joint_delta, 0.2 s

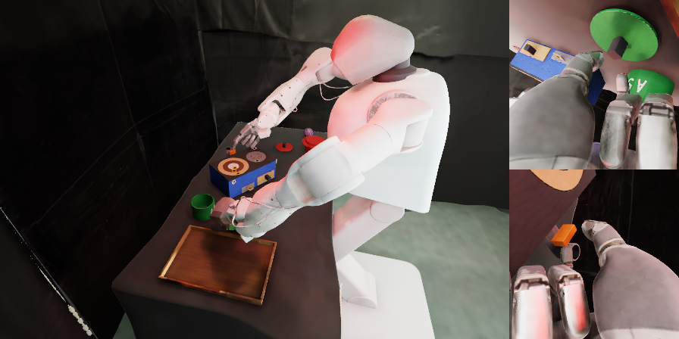R joints 101 -29 -35 81 29 -42 -15, 584 -71 120, 43 77 -48, -22 60 77, 29, tips -45 -76 198, -43 -114 198, -24 -78 95, -3 -79 90, 15 -86 80. L joints 96 -59 -49 84 -63 -26 13, 465 274 53, 8 -50 -86, 99 11 3, 29, tips -47 76 196, -46 114 195, -26 77 97, -6 79 92, 12 85 81. Camera 159 968 784, 24 -78 -58, -95 -30 0

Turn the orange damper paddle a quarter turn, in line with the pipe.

R500507491493509506510501 L500500500500500500500503t500501500i500499500
